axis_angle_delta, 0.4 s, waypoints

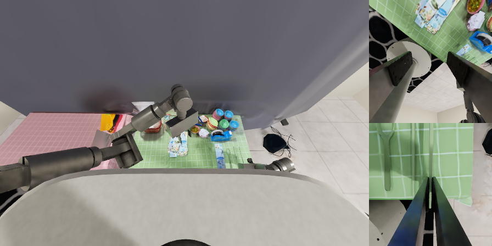R 330 -447 31, 33 -1 -94, -1 -100 1, 3. L 404 -5 326, -13 -10 -99, 60 -80 0, 60. Base. Camera 64 2 973, 57 0 -82, 0 -100 1

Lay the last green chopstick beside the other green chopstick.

right position: 0.0 -0.2 -0.2; rotation: -0.25 -0.16 -0.95 0.2; gripper: 0.0
left position: 0.0 0.0 0.0; rotation: -0.51 0.23 -0.83 0.1; gripper: 6.0
base: 0.0 0.0 -0.1
